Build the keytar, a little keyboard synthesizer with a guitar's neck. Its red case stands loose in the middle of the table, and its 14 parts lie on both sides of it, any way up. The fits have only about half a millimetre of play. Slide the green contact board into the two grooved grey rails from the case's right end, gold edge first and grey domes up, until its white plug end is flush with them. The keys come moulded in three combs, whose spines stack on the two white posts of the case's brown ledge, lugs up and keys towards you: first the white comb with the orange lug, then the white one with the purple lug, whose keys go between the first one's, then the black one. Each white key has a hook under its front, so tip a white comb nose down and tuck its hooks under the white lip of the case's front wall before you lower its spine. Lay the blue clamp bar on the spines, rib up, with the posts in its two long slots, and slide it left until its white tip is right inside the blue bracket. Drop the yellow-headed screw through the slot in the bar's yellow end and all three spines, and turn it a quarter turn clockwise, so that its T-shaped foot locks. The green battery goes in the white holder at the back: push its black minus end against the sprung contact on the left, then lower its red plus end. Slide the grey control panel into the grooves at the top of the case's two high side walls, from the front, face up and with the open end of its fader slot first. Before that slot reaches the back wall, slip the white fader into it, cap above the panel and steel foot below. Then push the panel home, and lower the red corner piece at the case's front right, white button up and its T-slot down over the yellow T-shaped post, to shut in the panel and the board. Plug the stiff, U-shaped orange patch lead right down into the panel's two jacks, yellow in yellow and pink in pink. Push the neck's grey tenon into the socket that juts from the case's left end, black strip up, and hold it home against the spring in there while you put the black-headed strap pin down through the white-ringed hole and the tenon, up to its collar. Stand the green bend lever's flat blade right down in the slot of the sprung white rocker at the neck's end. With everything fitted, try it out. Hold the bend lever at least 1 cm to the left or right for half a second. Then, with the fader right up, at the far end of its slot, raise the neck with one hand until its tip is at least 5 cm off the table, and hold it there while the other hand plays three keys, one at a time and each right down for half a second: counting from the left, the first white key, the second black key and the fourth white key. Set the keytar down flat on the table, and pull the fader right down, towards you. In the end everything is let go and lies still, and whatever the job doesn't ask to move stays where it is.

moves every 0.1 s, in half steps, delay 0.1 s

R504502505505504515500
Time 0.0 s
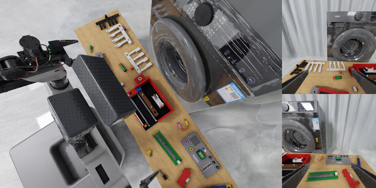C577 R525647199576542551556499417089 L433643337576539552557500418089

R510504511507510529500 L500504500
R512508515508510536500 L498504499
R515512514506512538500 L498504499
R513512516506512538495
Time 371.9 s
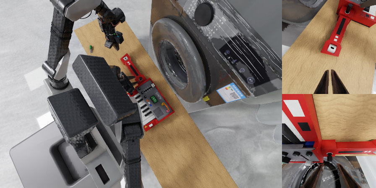C577 R494687316563564543444499583024 L462691366514597481451490413000

L467502514493464514514
L465502513492464516507
L468502512492464516507
L470502514493464514500
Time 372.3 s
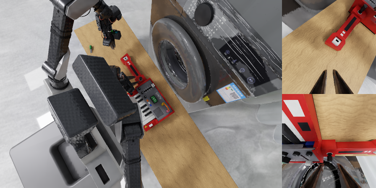C577 R494687316563564543444499583024 L456691369509597479477481404007

L468502512493464514509
L467502514493464514507
L467502514493464514511
L468504512493464514508
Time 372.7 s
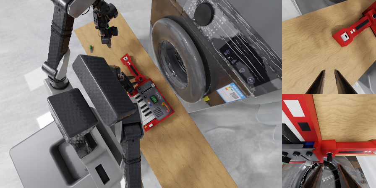C577 R494687316563564543444499583024 L450692372505597477502477403017

L468502512493464514510
L468502512491464513506
L468502512491464513500
L468504512491464513500
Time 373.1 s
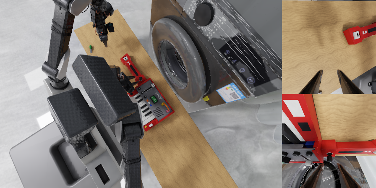C577 R494687316563564543444499583024 L443692375501596473532474409027

L469502511491464513500
L468502512493464514500
L470502514493464514500
L470502514491464513500
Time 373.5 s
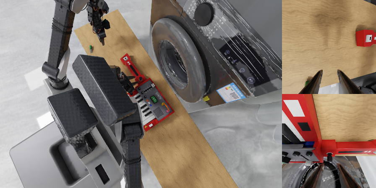C577 R494687316563564543444499583024 L437692377499595468557474422027

L468502512491464513500
L468504512491462513500
L469502511491462513500
L469502511491464513500
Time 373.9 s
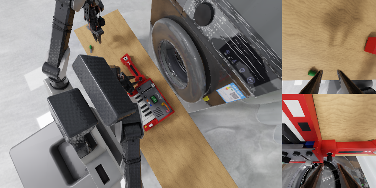C577 R494687316563564543444499583024 L430693380499593463578478441027

L471502512491464513500
L470504514493464514500
L470504514493464514500
L468502512491462513500
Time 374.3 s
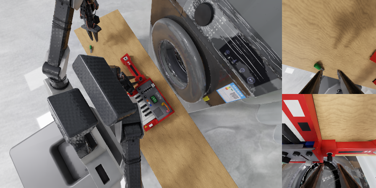C577 R494687316563564543444499583024 L424693382499591459592485464027

L468502512492462512500
L468502512492462512500
L471502512492466512500
L475502510492470512500
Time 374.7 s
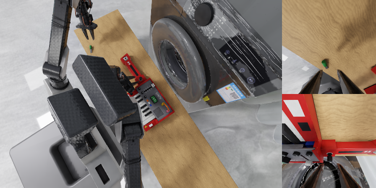C577 R494687316563564543444499583024 L418693385502589455599492490027

L483502508495478508500
L489506502497484505500
L492510497498486503500
L493514496496488502500
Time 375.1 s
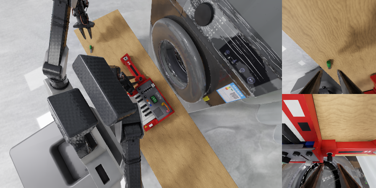C577 R494687316563564543444499583024 L415694386504588453600497503027

L492514495496490502500
L492514497498490503500
L495510497498490503500
L498506496
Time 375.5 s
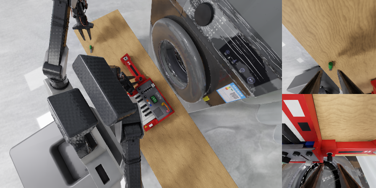C577 R494687316563564543444499583024 L414696385505588452600500510027

L499504497
hold
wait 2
L510512485
L516522472
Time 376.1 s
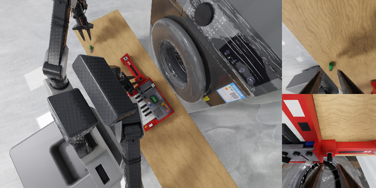C577 R494687316563564543444499583024 L413697385505588452599501512027

L515516474
L512516482
L506518487
L505520484
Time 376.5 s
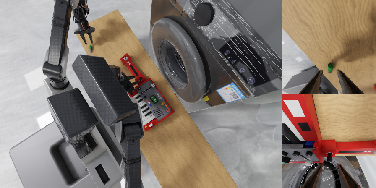C577 R494687316563564543444499583024 L415701381505588452599501513027

L505514489
L505512489
L504512491
L505514489
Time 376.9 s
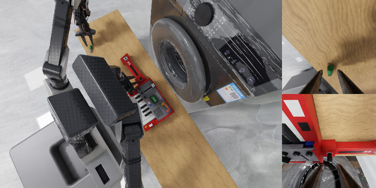C577 R494687316563564543444499583024 L415704379505588452599501512027

L504512491
L504510491
L505510492
L504508493
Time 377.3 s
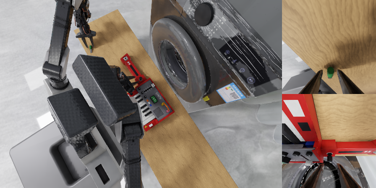C577 R494687316563564543444499583024 L415706378505588452599501512027

L503504495
hold
hold
hold
L503500499498502499472
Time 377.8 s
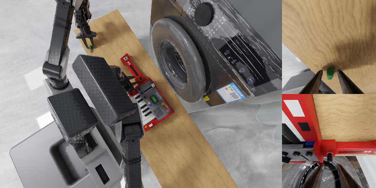C577 R494687316563564543444499583024 L416706378505588452599501512027

L503500499500502500472
L500500500500500500485
L501500498500500500488
L500500500500500500488
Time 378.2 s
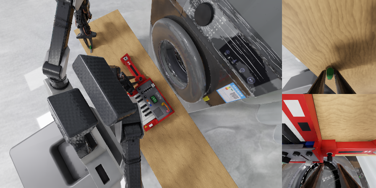C577 R494687316563564543444499583024 L416707378505587452599500512012

L502498501500500500488
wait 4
R507456514 L512466496508498503490
R515410529 L524434492516496505490
R522392536503504502500 L534438491523496505490
R520400532507506504500 L538464494526496508490
R520420525507504504500 L536482485523496508490
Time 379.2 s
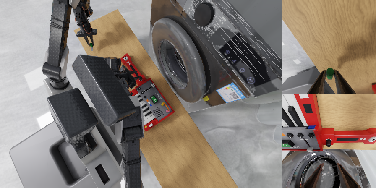C577 R498673320563565542445500583024 L421698377504592462599502517012

R507458514 L525488488516500505490
R524474504508512510500 L530484486522498507490
R543482497511524519500 L543484485531492511490
R560484492515530521500 L559476476534494510490
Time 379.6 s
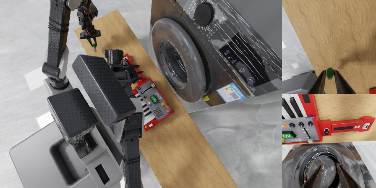C577 R503664322562568540453491588024 L428696374499598479597507524012

R563492488515532521500 L560474477536494511490
R557498482512530522500 L560476477536496511490
R555496481512530522500 L560476477536496511490
R554494476511530519500 L561476476534496510490
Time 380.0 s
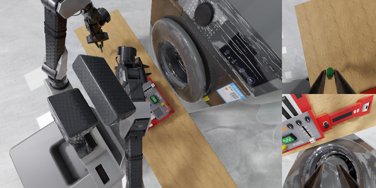C577 R514664319558574534475476594024 L439691370489599504594509534012

R555488474511532519500 L561476476534496510490
R552488472513532520500 L563478477534496510490
R551488469511534519500 L563478477534494510490
R548488467512534518500 L563480477534494510490
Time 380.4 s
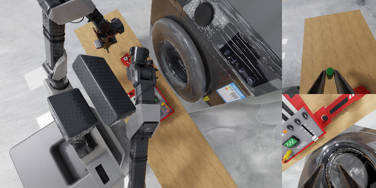C577 R524663313554579528502466594024 L451686366480594528590506543012

R545490465512532518500 L561482476533496512490
R542492461511532517500 L561484476532496514490
R543492456511532517500 L562484474531494515490
R541488455512534518500 L561484476531494515490
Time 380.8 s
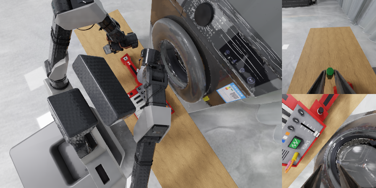C577 R530664307550583522525461589024 L460682362471584546587503550012

R541484452512534515500 L563484477532494516490
R538488453512534515500 L559498479531494515490
R532492451511534517500 L556514480527496513490
R531492453508532513500 L532518488515500510490
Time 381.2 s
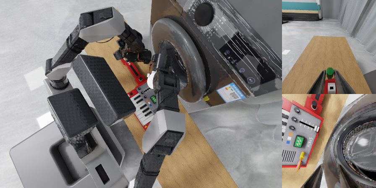C577 R537663298545588517550459576024 L471679358460569561582498557012

R525492461508528510500 L512512493503502507490
R518494469506522509500
R512496482504512505500 L499496504
R510496485505510503500 L499498504
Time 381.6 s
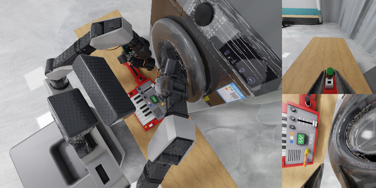C577 R541663291541590513566461564024 L474682356458565563583499556012

R505498484504512505500 L499498504
R506496483504512505500 L499498504
R507496486504510505500
R507498486502510504500
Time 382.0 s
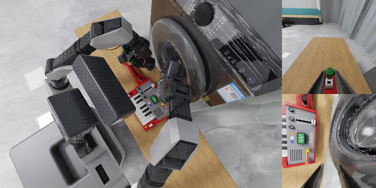C577 R542663287539591512572462558024 L474681357458565563583499556012

R509498487503510502500
R506498487502508504500
R503496492503506502500
R502496497
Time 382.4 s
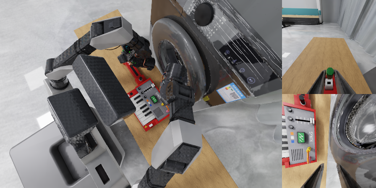C577 R543663285538592511576462553024 L474681357458565563583499556012

hold
hold
hold
hold
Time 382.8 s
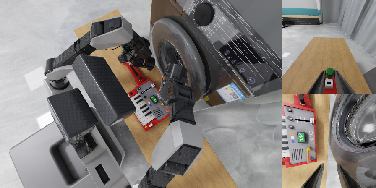C577 R543662285538592512576462552024 L474681357458565563583499556012

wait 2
R506500480503514507500
R513502458505530510500
R520500444507536512500
R518500443507536512500
R516500443507536512500
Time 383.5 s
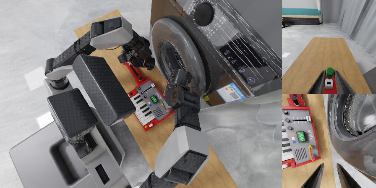C577 R546664276532594508589467531024 L474681357458565563583499556012

R513500444507536512500
R509502442505536510500
R509502442505538510500
R507502442505538510500
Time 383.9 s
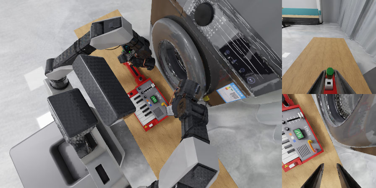C577 R547665265525597504597474504024 L474681357458565563583499556012

R507502442506538509500
R504504443506536509500
R502504442505536510500
R499504442503538509500
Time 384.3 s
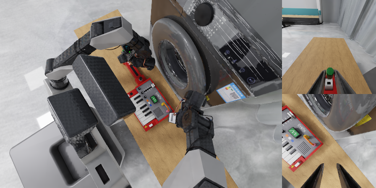C577 R547666254519598502596482477024 L474681357458565563583499556012

R499504442503538509500
R496506445503538509500
R497506443503538509500
R493506445503538509500
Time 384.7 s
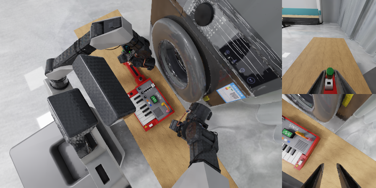C577 R547667245513599500588489454024 L474681357458565563583499556012

R491506444502538508500
R489506447502538508500
R489506447502538508500
R489508447502538508500
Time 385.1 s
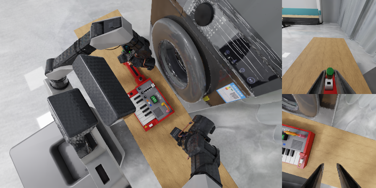C577 R545669235506600500573495432024 L474681357458565563583499556012

R489508447502538508500
R493504467499522504500
R511504476500510500500
R520506480502506501500
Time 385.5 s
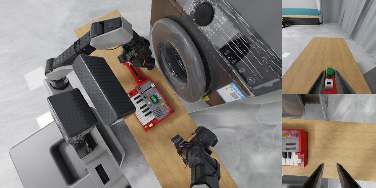C577 R543671227501600500557499418024 L474681357458565563583499556012

R521506478499508502500
R518506483499506502500
R513506487
R513506487500504500500
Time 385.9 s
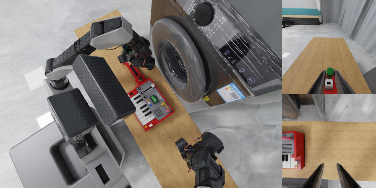C577 R547671223500600500554500416024 L474681357458565563583499556012

R512506489
R512506489499504502500
R511506490
R507504493
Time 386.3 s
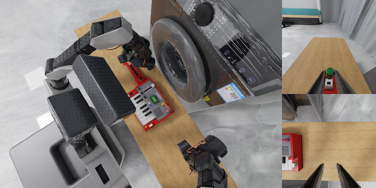C577 R549672221501600500552500415024 L474681357458565563583499556012

R502502497
hold
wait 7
L502506494
L502512489500498500490
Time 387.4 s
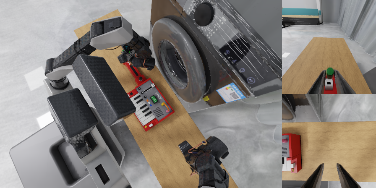C577 R550673221500600500552500415024 L474681357458565563583498556012

L501518491
L501524496
L501522498
L501518498
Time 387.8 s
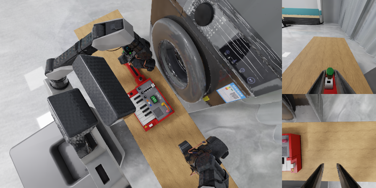C577 R550673221500600500552500415024 L475684356458565563582498557012

L499518497
L498520499
L498516499
L498512499
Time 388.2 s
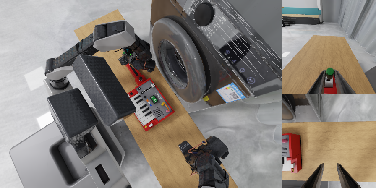C577 R550672221500600500552500415024 L475686356458565563582498557012

L498512499
L498510499
L498506499
L498504499
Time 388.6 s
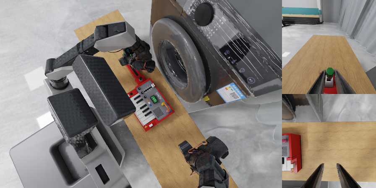C577 R550672221500600500552500415024 L475688356458565563582498557012

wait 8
L499500497
L502500494
L502500494
hold
hold
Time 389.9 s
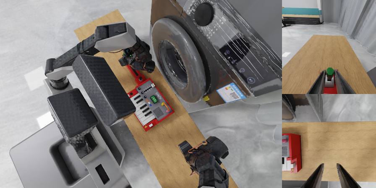C577 R550672221500600500552500415024 L474688356458565563582498557012

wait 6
L499502502
L501504503
L501506503
L499506502
L499508502
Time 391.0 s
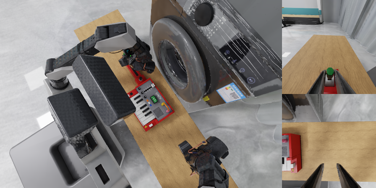C577 R550672221500600500552500415024 L475689356458565563582499557012

L499508502
L499508502
L497510501
L499508502
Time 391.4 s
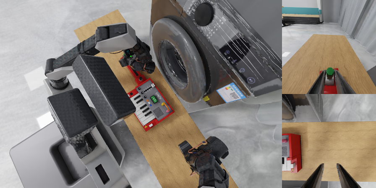C577 R550672221500600500552500415024 L475690355458565563582498557012

L499504502
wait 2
L498502503
L496502502
L499502502
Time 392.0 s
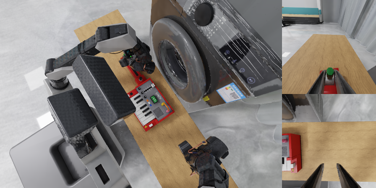C577 R550672221500600500552500415024 L475690356458565563582498557012

hold
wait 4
L500504500500500500508
L500508500
L500510500
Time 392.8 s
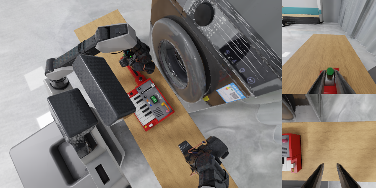C577 R550672221500600500552500415024 L475691356458565563582498557013

L500510500
L500508500
L498510499
L498508499
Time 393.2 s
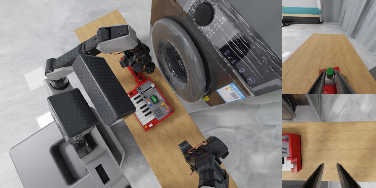C577 R550672221500600500552500415024 L475692356458565563582498557013

L500506500
L500506500
L500506500
hold
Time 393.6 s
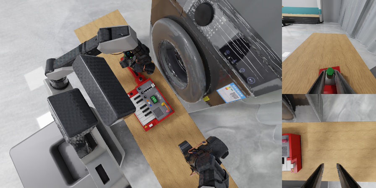C577 R550672221500600500552500415024 L475694356458565563582498557013

hold
hold
hold
L500500500500500500514
L500500500500500500513
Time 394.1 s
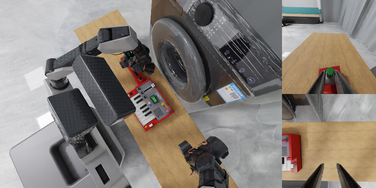C577 R550672221500600500552500415024 L475694356458565563582498557015

L500500500500500500508
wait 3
L502496497
L504494493
L508488488
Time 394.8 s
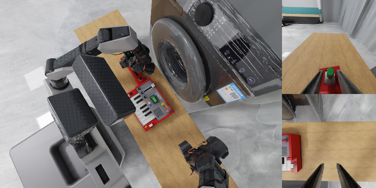C577 R550672221500600500552500415024 L475694356458565563582498557025

L511484483
L515480477
L518478473
L513486480
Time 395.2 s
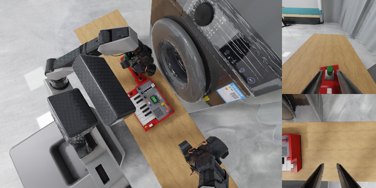C577 R550672221500600500552500415024 L476691353457565563582498557025

L507496490
hold
hold
hold
L503504492500500500475
